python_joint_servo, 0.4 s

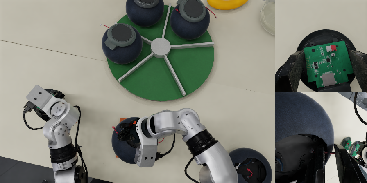R joints -80 -33 60 23 -9 -64 57, 240 40 128, -22 60 -77, -25 73 64, 11. L joints -38 5 30 -8 -43 54 81, 308 309 71, 30 68 -66, 92 -38 2, 60. Camera 140 -23 842, 32 7 -95, 21 -98 0
right.servo_j([-1.389, -0.584, 1.049, 0.408, -0.164, -1.114, 1.000])
right.gripper.move(0.011)
left.servo_j([-0.662, 0.081, 0.520, -0.134, -0.744, 0.946, 1.409])
left.gripper.move(0.060)

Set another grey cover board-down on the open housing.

right.servo_j([-1.395, -0.710, 1.096, -0.042, -0.087, -0.308, 1.143])
right.gripper.move(0.000)
left.servo_j([-0.449, 0.020, 0.315, -0.347, -0.641, 0.774, 1.191])
left.gripper.move(0.040)
